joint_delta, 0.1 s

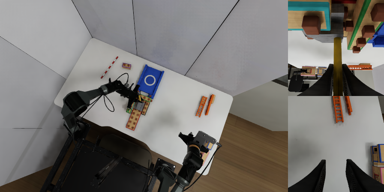R joints -13 56 -44 2 48 -5, 251 -353 235, 53 -7 -85, -12 -99 0, 28. L joints -25 114 -66 -65 43 -69, 332 10 105, 4 -71 -70, 100 5 0, 11. Camera 153 -96 1151, 20 10 -97, 42 -91 0

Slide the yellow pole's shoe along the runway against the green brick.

R500500500500500500501 L499504502494493507489
